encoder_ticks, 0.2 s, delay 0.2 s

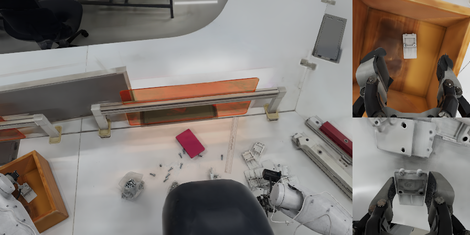R joints -57 -12 28 -115 15 47 33, 291 -334 49, 16 5 -99, -32 -94 -10, 44. L joints 61 -56 -118 -74 71 5 -76, 448 677 212, 44 35 -83, 64 -77 1, 69. Camera 59 38 1257, 50 -3 -87, -10 -99 -2
1405,1915,2363,744,2217,2583,2424,44,2744,1416,703,1207,2851,2110,1182,69

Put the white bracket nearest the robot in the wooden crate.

1404,1988,2409,659,2332,2517,2360,0,2842,1395,650,1071,2783,2076,1211,70
